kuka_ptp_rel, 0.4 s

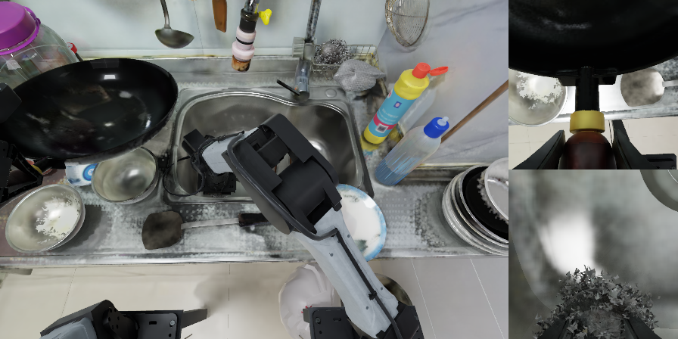R joints 42 145 93 -29 -1 41, 352 88 72, 11 12 -99, 2 -99 -11, 28. L joints 21 68 86 -90 5 25, 203 292 463, 33 3 -94, -7 -100 -5, 31. Camera 54 -16 754, 47 -1 -88, -2 -100 0

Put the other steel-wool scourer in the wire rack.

R: PTP_REL {A1 -4.32, A2 -13.08, A3 -8.76, A4 -1.01, A5 -0.97, A6 -3.02}
R: GRIP(0.0)
L: GRIP(0.0)
